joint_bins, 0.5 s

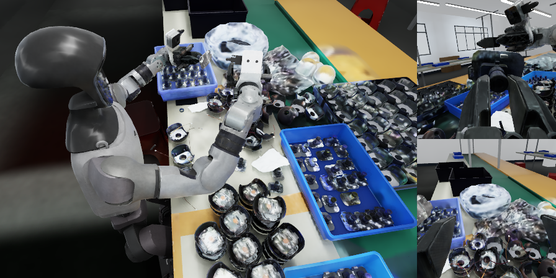R joints -80 -18 17 20 46 40 24, 395 96 332, 42 91 -3, 91 -42 1, 80. L joints -22 59 22 22 -64 4 -78, 297 242 290, 50 -81 30, -82 -56 -13, 15. Camera 105 -407 697, 21 61 -77, 94 -33 0

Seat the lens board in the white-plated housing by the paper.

110 192 45 211 200 197 62 254 128 128 128 128 128 128 128 0
